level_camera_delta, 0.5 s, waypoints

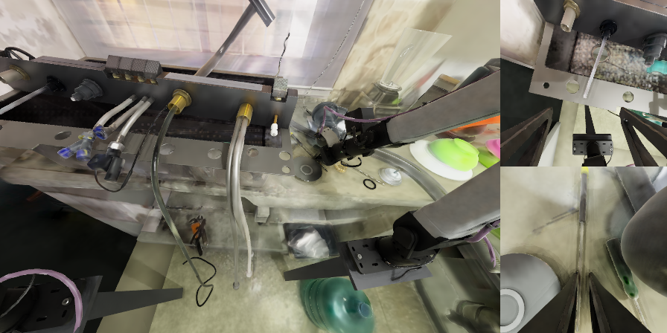R 295 448 400, -27 85 45, 86 0 52, 15. L -490 149 226, -5 89 45, 99 -2 14, 90. Camera 463, 5 80 60, 100 -6 0

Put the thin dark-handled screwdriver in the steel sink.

R510500483503497503499
